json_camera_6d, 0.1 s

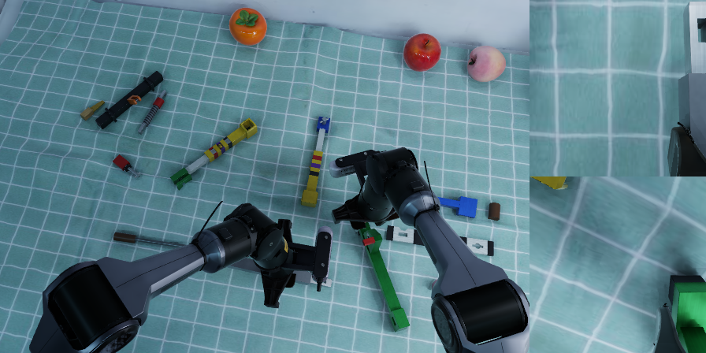R 187 80 1027, 1 43 90, 96 -25 11, 36. L 43 170 984, 27 40 87, -17 91 -37, 20. Camera 1022, 0 -42 -91
{"right": {"position": [0.187, 0.080, 1.027], "rotation": [-0.270, -0.869, 0.414, 0.963, -0.249, 0.105], "gripper": 0.036}, "left": {"position": [0.043, 0.170, 0.984], "rotation": [0.947, 0.049, -0.317, -0.170, 0.914, -0.368], "gripper": 0.020}}

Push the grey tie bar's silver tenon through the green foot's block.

{"right": {"position": [0.187, 0.080, 1.027], "rotation": [-0.270, -0.869, 0.414, 0.963, -0.249, 0.105], "gripper": 0.036}, "left": {"position": [0.056, 0.204, 0.955], "rotation": [0.939, -0.141, -0.312, 0.036, 0.946, -0.322], "gripper": 0.000}}
